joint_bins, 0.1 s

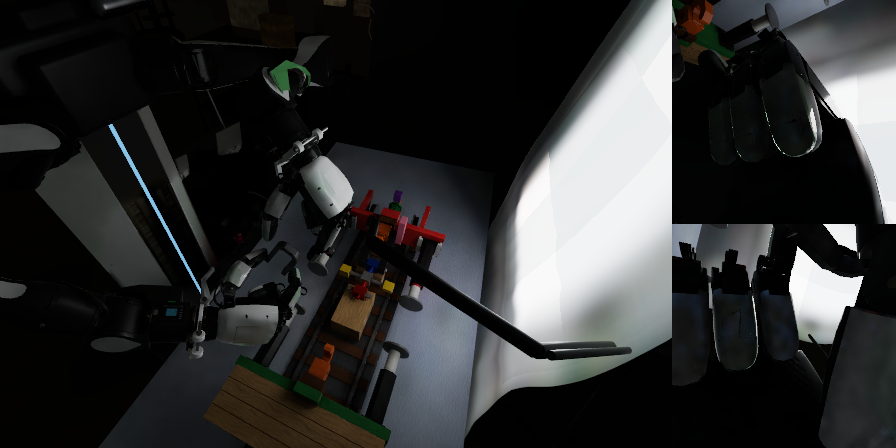R joints -46 -37 45 9 28 27, 370 -77 219, 5 94 35, -88 -12 46, 46, tips 38 103 69, 40 32 75, 23 74 8, 39 72 -5, 53 72 -17. L joints -13 -86 52 39 79 -32, 391 -52 269, -6 -81 -58, 91 19 -37, 61, tips 26 -115 75, 29 -28 78, 20 -74 9, 32 -73 -5, 47 -73 -20. Camera 619 -317 679, -32 60 -73, 88 47 0

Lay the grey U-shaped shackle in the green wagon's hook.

128 128 128 128 128 128 0 128 128 128 128 128 128 128 128 128 128 128 128 128 128 128 130 127 127 130 128 125 179 128 128 128 128 128 128 128 128 128 128 128 128 128 128 128
